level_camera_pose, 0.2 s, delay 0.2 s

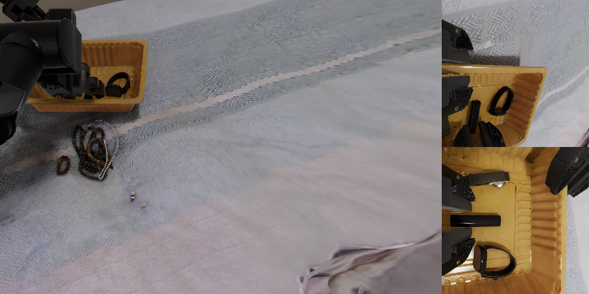R -316 753 840, -3 82 57, 100 0 4, 25. L -373 708 978, 71 69 -14, 5 -26 -96, 18. Camera 818, 0 75 67, 100 0 0
R421688460497582557600500504025 L407677495571569486505474404018

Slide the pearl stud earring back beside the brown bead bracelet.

R422676455499583556600500502025 L406676495571569485505474404047
